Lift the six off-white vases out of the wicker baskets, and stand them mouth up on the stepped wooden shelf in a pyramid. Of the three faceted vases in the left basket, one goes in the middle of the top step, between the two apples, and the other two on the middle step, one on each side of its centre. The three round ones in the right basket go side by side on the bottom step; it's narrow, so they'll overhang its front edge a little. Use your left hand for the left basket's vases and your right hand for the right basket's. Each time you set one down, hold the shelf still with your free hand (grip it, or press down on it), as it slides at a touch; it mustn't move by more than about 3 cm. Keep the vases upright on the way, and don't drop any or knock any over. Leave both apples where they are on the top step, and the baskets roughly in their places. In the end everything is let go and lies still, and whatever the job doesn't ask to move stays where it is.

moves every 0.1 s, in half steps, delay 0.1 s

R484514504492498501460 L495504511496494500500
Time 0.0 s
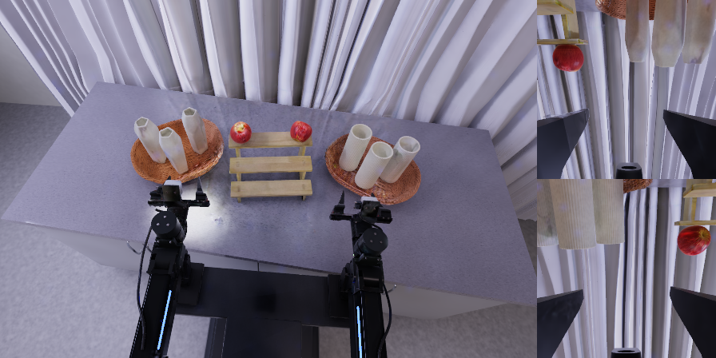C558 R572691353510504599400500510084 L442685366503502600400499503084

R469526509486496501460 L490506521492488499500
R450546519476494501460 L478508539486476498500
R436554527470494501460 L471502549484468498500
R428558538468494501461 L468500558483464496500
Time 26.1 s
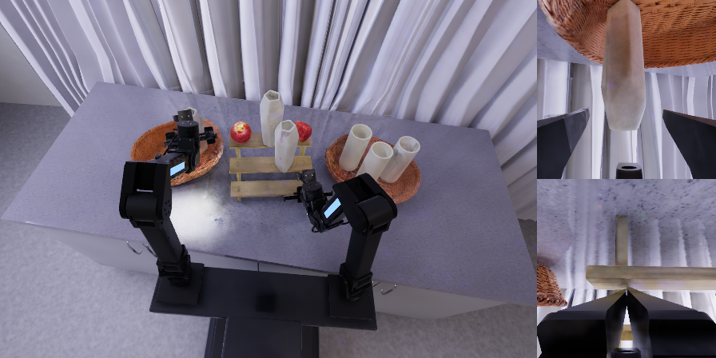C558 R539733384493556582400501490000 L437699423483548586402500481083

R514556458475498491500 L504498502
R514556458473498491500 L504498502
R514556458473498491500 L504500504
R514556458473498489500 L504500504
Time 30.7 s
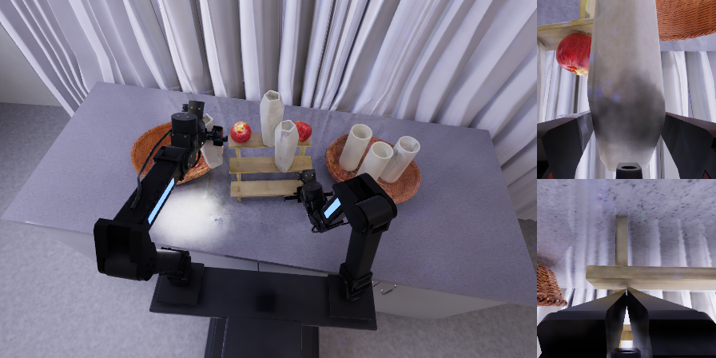C558 R539733384492556582400501490000 L461672403518548586402501520064

R514556458473498491500 L620482459500532500490
R514556458473498491500 L624482477500530500490
R514556458473498491500 L610488512502522498490
R514556458473498491500 L597500538504514498490
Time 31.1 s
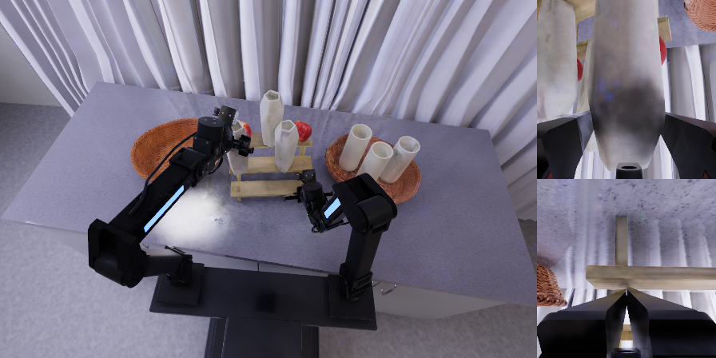C558 R539733384493556582400501490000 L485669396537549579409501542064

R514556458473498491500 L567504547504506498490
R514556458473498491500 L549502543
R514556458473498491500 L523488528508498495490
R514556458475498491500 L510484515506498495490
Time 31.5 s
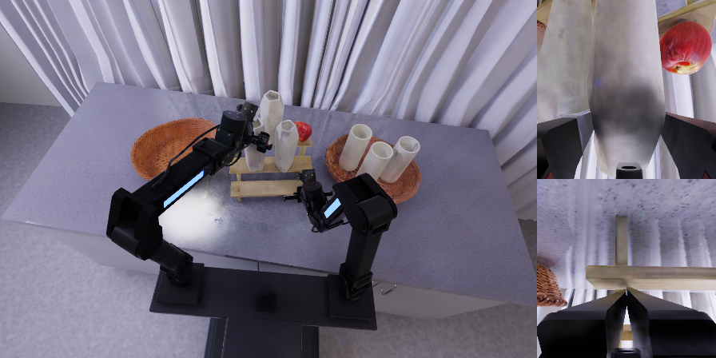C558 R539733384493556582400501490000 L497674403541551576412501547064

R514556458475498491500 L501484506506498497490
R514556458475498491500 L500488504
R514556458473498491500 L500488504
R514556458473498491500 L500488504
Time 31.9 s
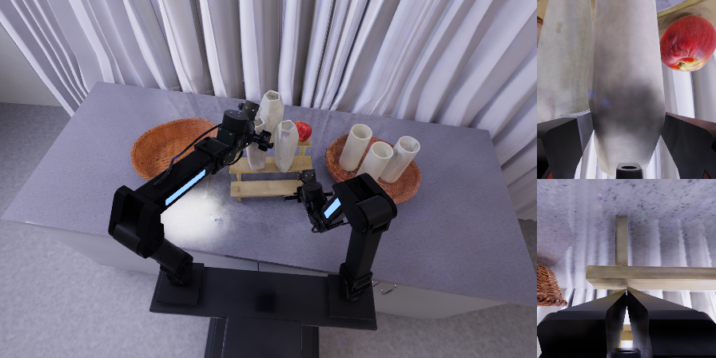C558 R539733384492556582400501490000 L498673403541550576412501547064

R514556458473498491500 L500490504
R514556458473498491500 L500490504
R514556458473498491500 L500488504
R514556458473498491500 L500490504
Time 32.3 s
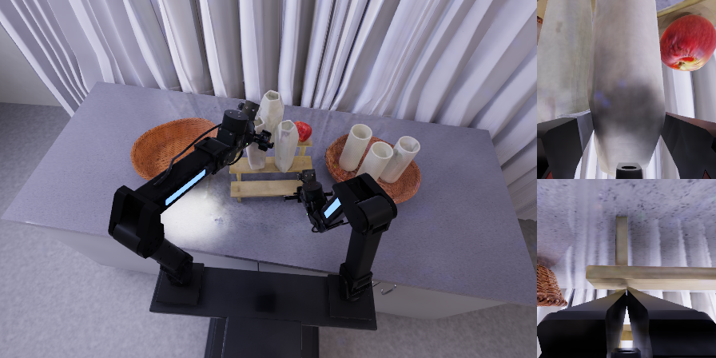C558 R539733384493556582400501490000 L498673403541550576412501547064

R514556458475498491500 L500490504
R514556458473498491500 L500490504
R514556458475498491500 L500490504
R514558458473498491500 L500490504
R514556458475498491500 L500492502
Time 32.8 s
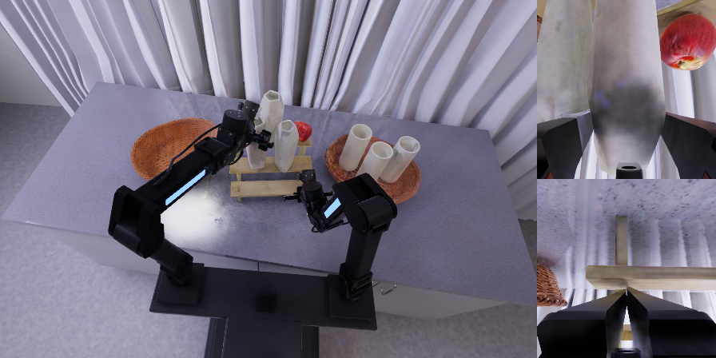C558 R539733384493556582400501490000 L498673404541549577412501547064

R514556458473498491500 L500494502
R514556458473498491500 L500496500
R514556458473498491500
R514556458473498491500
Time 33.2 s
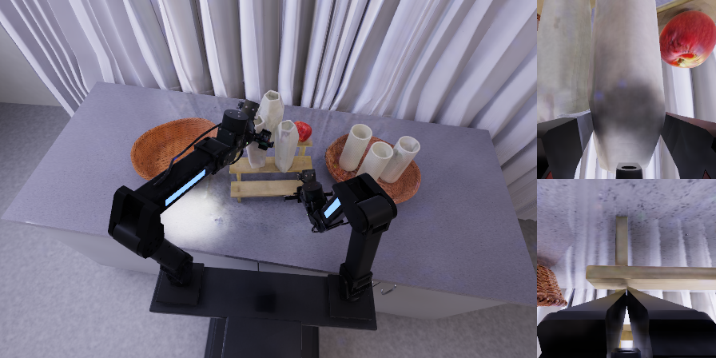C558 R539733384493556582400501490000 L498672404541548577411501546064

R514556458473498491500
R514556458473498491500
R514556458473498491500 L502508502
R514556458475498491500 L502518502
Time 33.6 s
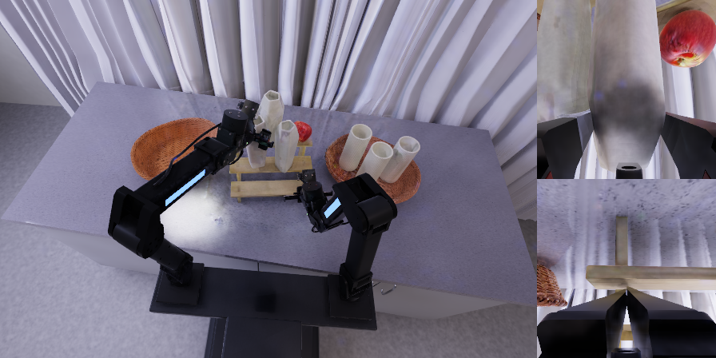C558 R539733384493556582400501490000 L498672404541548578411501546064

R514556458475498491500 L502526502
R514556458475498491500 L502530502
R514556458473498491500 L504526504
R514556458473498491500 L504524504
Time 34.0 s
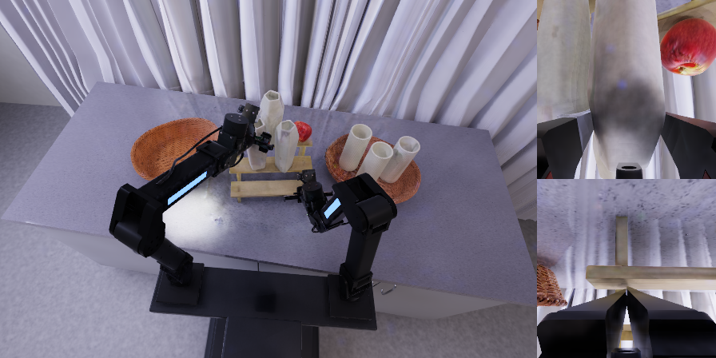C558 R539733384492556582400501490000 L498676404541548578411501546064

R514556458473498491500 L502514502498498500515
R514556458473498491500 L500506500498498500515
R514556458473498491500 L500504498498500500513
R514556458473498491500 L500508498
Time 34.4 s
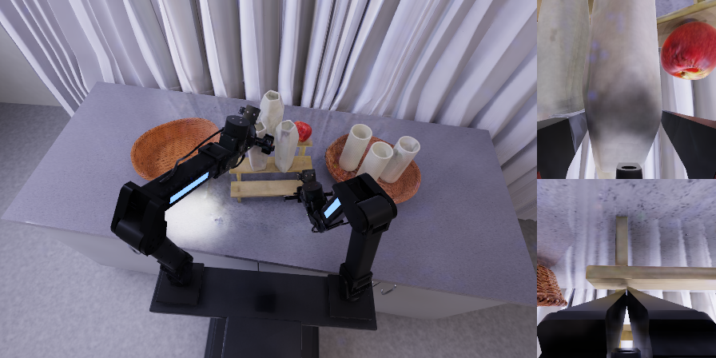C558 R539733384493556582400501490000 L499677405541547578411501546077

R514556458473498491500 L500508498
R514556458473498491500 L500510498
R514556458475498491500 L490500477
R514556458475498491500 L479492458
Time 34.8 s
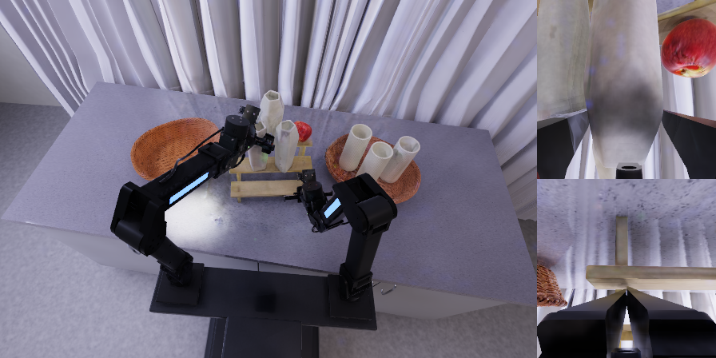C558 R539733384493556582400501490000 L498676404541546579411501546078

R514556458475498491500 L465486433494502503500
R514556458473498491500 L457490420492502503500
R511540469479498492500 L448522443490518505460
R506522479487500495500 L441556470491534507460
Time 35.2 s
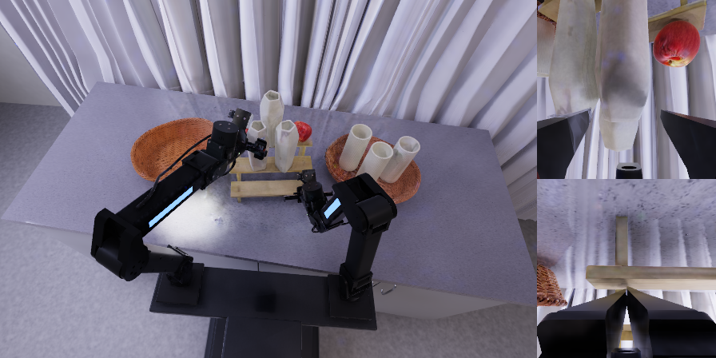C558 R539733384492556582400501490000 L492669394543544579412501547071

R504496485494500497500 L441584496489546507460
R503470494500500500500 L454582505492554505460
R510430485 L459578510496556502467
R520398476502504502500 L459580508496556502484
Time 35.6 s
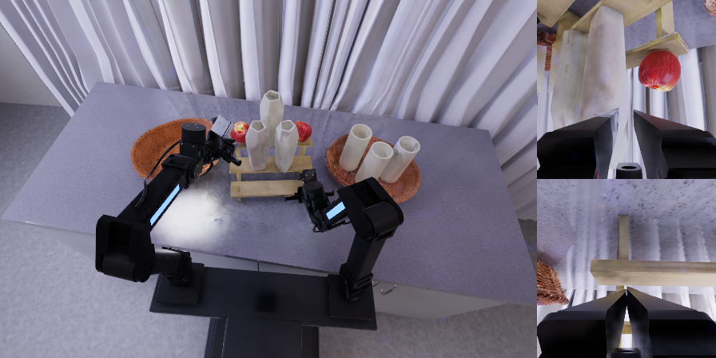C558 R539729382492557582401501490000 L480681395559548565425501567008

R551400466496516498540 L461580508498556502500
R577414464488528497540 L463578508498556502500
R601426469488540497540 L493592511498556500500
R610436472488544497540 L519608512496552498500
